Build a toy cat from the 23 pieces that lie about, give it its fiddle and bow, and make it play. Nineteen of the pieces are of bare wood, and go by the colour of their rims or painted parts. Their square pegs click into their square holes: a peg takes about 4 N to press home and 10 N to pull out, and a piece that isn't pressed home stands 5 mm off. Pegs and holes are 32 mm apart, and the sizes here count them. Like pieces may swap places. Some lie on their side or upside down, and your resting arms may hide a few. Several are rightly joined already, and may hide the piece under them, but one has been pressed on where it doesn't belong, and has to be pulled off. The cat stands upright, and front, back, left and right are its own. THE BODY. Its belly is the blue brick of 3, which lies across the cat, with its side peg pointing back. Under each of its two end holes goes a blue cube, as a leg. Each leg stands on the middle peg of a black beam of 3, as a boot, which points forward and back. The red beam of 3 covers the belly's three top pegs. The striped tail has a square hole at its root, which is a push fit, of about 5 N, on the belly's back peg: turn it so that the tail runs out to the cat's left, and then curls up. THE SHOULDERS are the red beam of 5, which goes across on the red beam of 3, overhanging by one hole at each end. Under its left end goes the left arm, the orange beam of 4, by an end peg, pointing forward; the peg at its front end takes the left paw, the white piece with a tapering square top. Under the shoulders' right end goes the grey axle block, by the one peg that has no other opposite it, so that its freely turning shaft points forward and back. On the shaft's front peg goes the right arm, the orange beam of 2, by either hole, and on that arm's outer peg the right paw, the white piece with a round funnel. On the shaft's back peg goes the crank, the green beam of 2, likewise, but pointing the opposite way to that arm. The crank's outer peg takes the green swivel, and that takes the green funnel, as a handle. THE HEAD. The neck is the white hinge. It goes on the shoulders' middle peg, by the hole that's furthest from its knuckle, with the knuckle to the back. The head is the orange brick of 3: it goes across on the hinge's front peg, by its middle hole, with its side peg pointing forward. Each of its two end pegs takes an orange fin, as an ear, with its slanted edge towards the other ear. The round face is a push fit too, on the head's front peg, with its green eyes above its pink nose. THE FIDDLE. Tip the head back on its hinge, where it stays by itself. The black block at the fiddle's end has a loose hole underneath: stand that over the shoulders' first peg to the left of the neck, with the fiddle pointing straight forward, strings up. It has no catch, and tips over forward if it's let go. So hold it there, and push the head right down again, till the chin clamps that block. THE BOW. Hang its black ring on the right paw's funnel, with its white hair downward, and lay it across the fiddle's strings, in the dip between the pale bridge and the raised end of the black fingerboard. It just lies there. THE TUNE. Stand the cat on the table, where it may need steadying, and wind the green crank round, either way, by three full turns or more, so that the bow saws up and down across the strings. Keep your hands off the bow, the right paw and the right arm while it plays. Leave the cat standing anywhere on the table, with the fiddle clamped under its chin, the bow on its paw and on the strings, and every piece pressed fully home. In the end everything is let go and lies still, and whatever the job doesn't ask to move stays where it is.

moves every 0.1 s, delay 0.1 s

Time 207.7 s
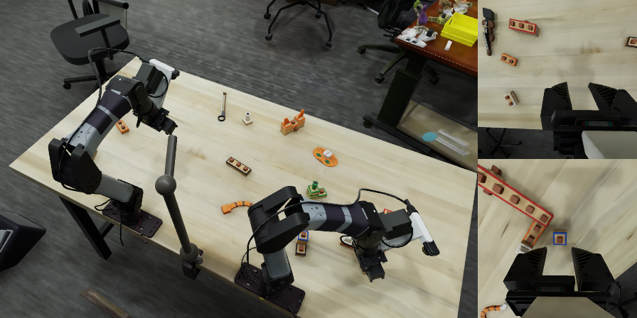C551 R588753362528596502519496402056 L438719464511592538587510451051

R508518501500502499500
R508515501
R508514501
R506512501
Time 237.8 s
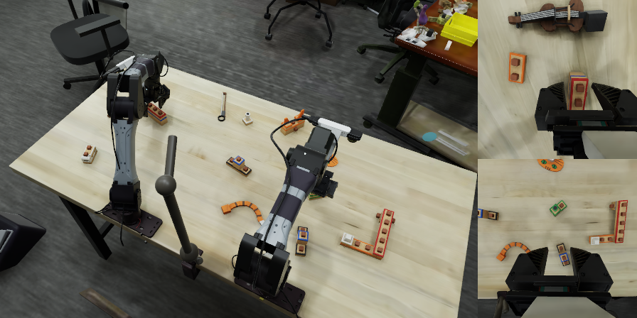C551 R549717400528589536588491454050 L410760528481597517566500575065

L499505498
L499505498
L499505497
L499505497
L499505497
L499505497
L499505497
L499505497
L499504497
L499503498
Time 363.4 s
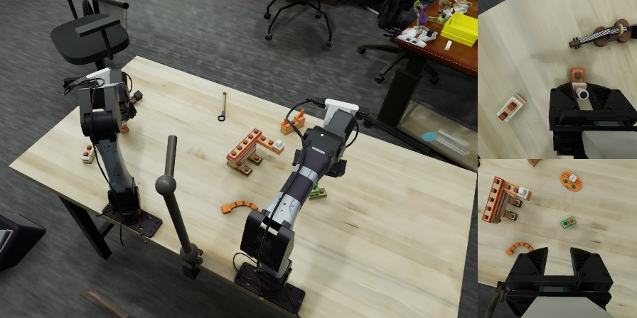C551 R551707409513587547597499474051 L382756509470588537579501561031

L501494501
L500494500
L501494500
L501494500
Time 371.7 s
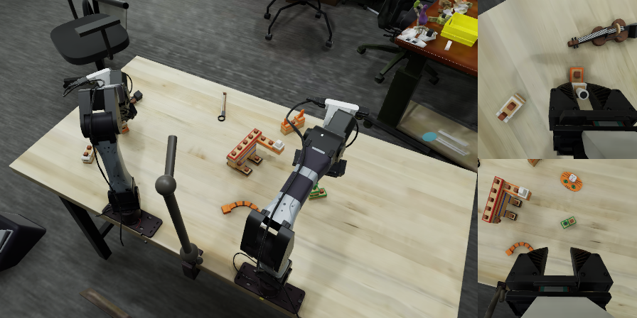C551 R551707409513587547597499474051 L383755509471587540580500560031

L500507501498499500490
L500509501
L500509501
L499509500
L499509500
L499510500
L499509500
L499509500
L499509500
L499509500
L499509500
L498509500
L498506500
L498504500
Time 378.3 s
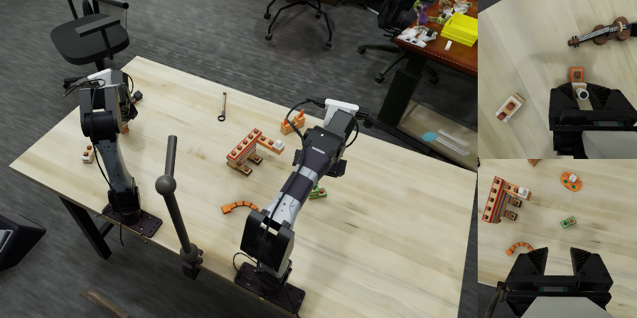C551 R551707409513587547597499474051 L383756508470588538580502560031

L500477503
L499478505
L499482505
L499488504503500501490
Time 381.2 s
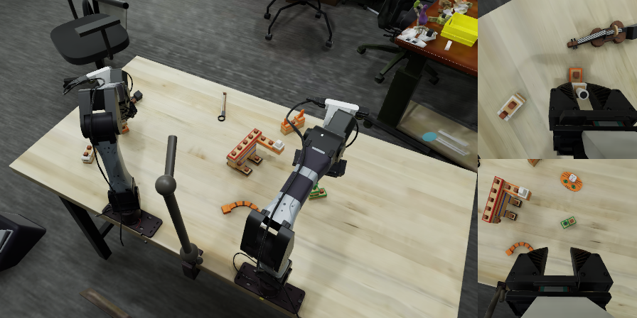C551 R551707409513587547597499474051 L383754509470587539580500560031

L500501500
hold
L500502500
L500503500
L500503499
L499503499
L499504499
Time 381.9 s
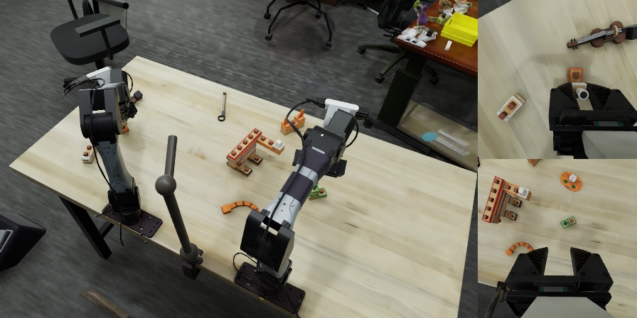C551 R551707409513587547597499474051 L383754509470587540580500560031

L499504499
L499503500
L499503500
L499503500
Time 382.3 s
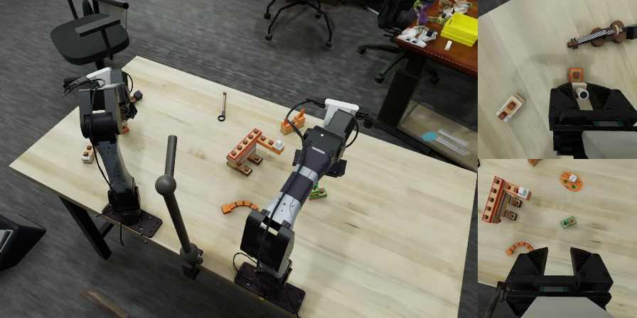C551 R551707409513587547597499474051 L383754509470587540580500560031

L499503499
L499503499
L499503499
L499503499
L499503499
L499503499
L500503499
L500503499
L500502499
L500502500
L500502500
L500502500
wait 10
L500503500
L500504499
L500505499
L501506499498500499490
L501508498
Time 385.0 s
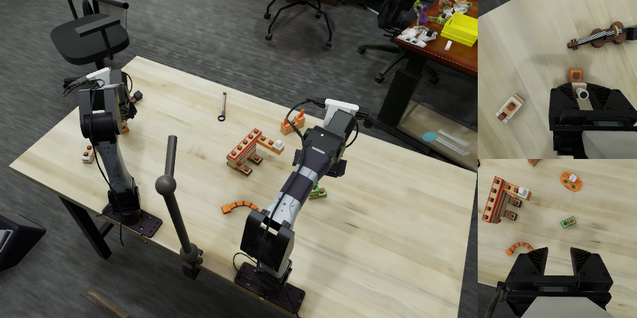C551 R551707409513587547597499474051 L383754509470586540580499560031

L500509499
L500509499
L500509499498500500490
L500507499
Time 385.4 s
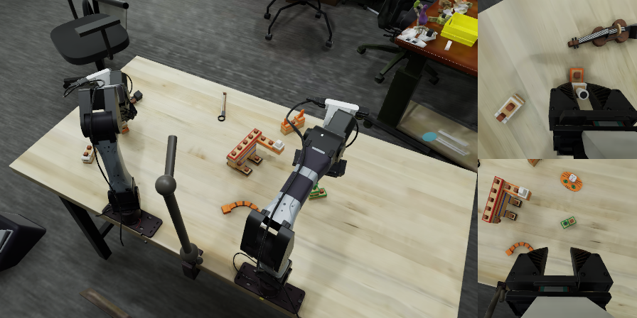C551 R551707409513587547597499474051 L383756509471587539580500560031

L501506499
L501505499
L501505499
L501504499
L501505498
L501504498
L501504498
L501505498
L501505498
L501504498
L501504498
L501504498
L501505498
L501505498
L501505498
L501504498
L501504498
L500504499
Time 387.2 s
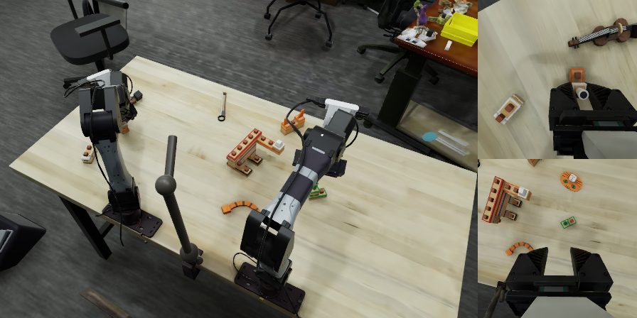C551 R551707409513587547597499474051 L383757509471587539580500560031

L500503499
L501503499
L501502499
hold
hold
L500502499
L500502499
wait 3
L500502500
L500502500
L500502499
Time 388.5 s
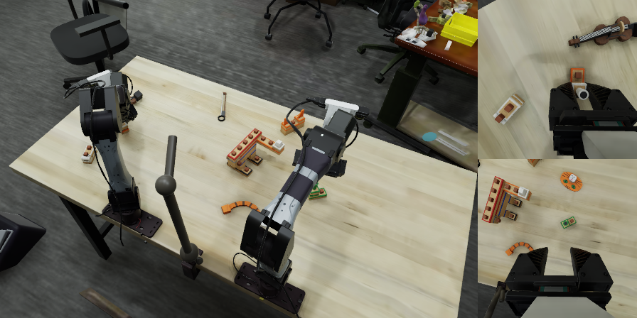C551 R551707409513587547597499474051 L383758508471588538580500560031

L499502499499500500490
L499501499
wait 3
L502508494496500499490
L504515488493500498490
L506523480490501497490
L508529473487501496490
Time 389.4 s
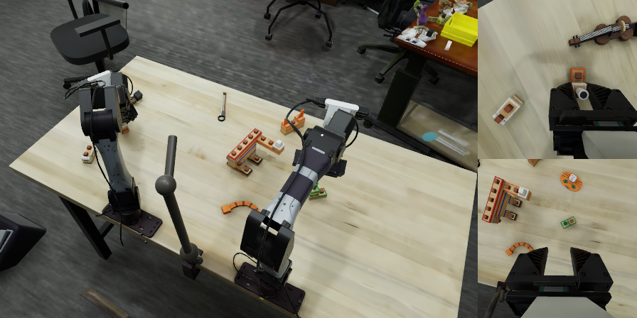C551 R551707409513587547597499474051 L383758509471588538580500560031

L511536464483501495490
L514542455479501493490
L516548447475501492490
L517553440472501491490
L517553440472501492490
L517552440473501492490
L516552440473501492490
L516552440473501492490
L516550442473501492490
L516550442473501492490
L516551441473501492490
L516552440472501492490
L516552440472501492490
L516552440472501492490
L511536459481501495490
L505519478490500497490
L501509490495500499490
L499499502501500501490
R504493492500505499500 L500490501
R507487485500510499500 L500480500
R510481479500514499500 L499460499499500500490
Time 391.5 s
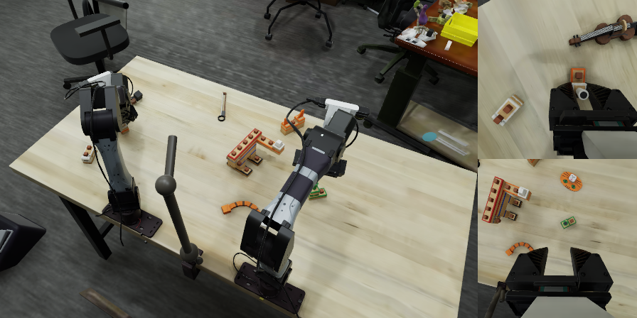C551 R551707409513587547596499473051 L383759508471588537580501560031

R511476475500517498500 L499440500
R507481480500513498500 L508422497498506499490
R503489485499508499500 L519413489496511498490
R501497490499504500500 L538421473490520498490
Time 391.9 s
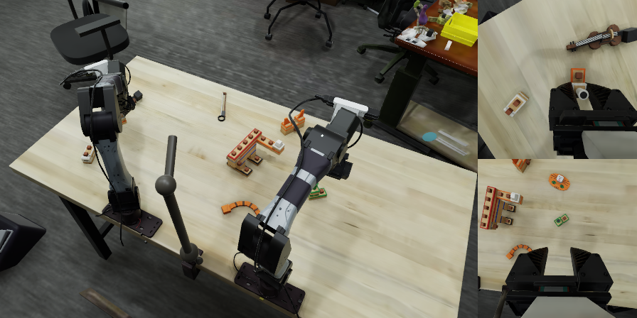C551 R554702405521587545592498461051 L383745510472589536581502559031

R501498493499503500500 L555435460486526497490
R501497495 L568451449482532497490
R500497495 L571457445481535497490
R500497496 L571462444483537497490
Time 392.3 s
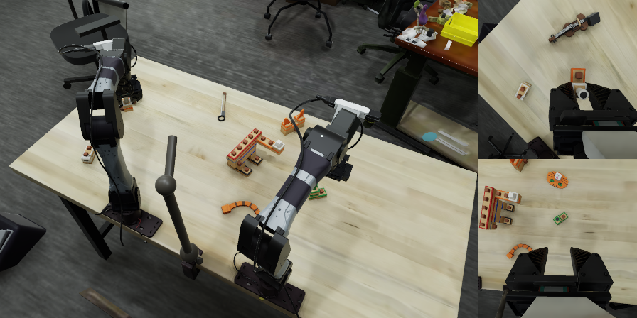C551 R554702404521587544591499460051 L399726504482593533593506537031

R501497496 L572464443485539496490
R501497496 L573470442487541495490
R501497496 L573473442488542494490
R500497496 L572478443490543493490
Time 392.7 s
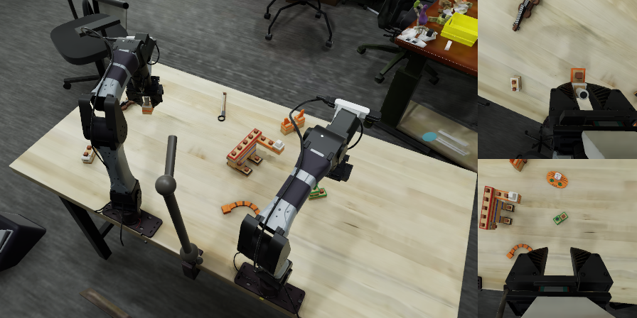C551 R554702404521587544591499459051 L424719491495597522600506495031

R500497496 L571480445492544491490
R500496497 L570483446494544490490
R500496497 L570483448496544488490
R500496497 L571484449498544486490
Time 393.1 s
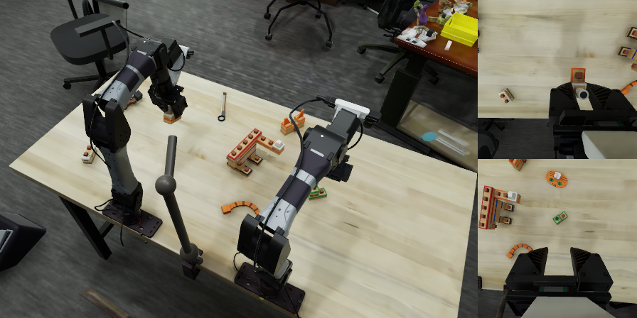C551 R554702403521587544591498459051 L448717476508599511587498451031

R500496497 L571485451500544485490
R500496498 L572489451502543483490
R500496498 L574493453503543482490
R500496498 L574501454505542482490
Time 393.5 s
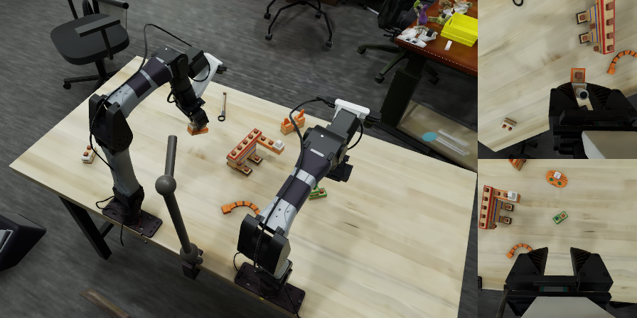C551 R554702403521588544591498459051 L472717460521598501556489418031

R500496498 L574505455506541481490
R500496498 L574513458506538481490
R500496498 L574517462507535481490
R500496498 L573526466507531482490
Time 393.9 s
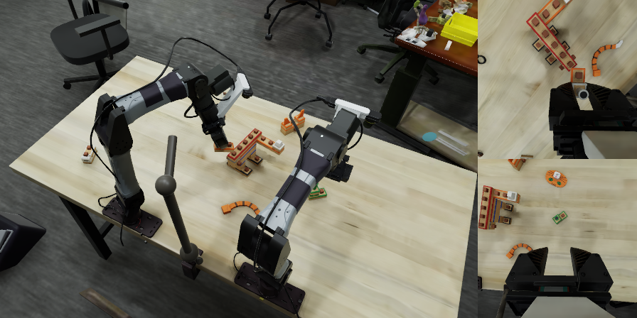C551 R554702403522587544591498458051 L495723442534594493511489401031

R500498499 L571534468507528484490
L567536471507524484490
L564534474507522484490
L554530480505517485490
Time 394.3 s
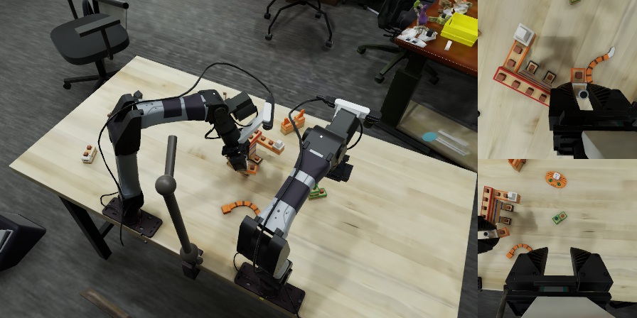C551 R554701403522587544591498458051 L512739431539592488484494401031

L546527485504513486490
L532522492502508489490
L522518495501505491490
L515512497500503492490
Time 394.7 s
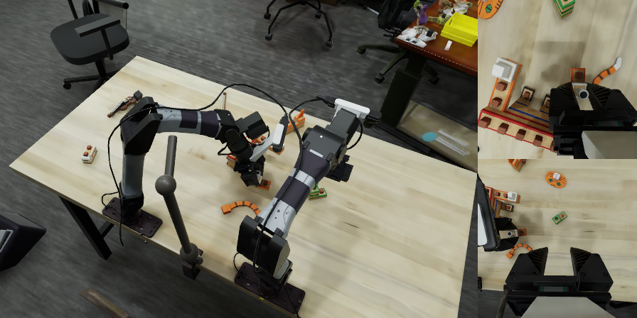C551 R554701403522587544591498458051 L520750428542590488475499403031

L512509497500503493490
L510505496499503494490
L509504496499503495490
L508500495498503495490
